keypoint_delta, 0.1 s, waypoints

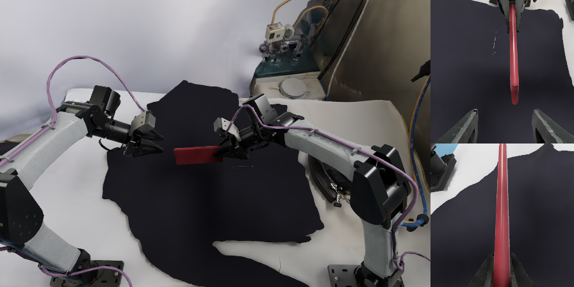R -2 641 339, -85 49 -19, -6 26 96, 9. L -174 600 348, 84 54 -2, 9 -18 -98, 43. Camera 816, -1 86 50, 100 1 0

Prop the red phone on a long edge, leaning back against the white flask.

R501502499499504508500499491 L508508496505484491509493480
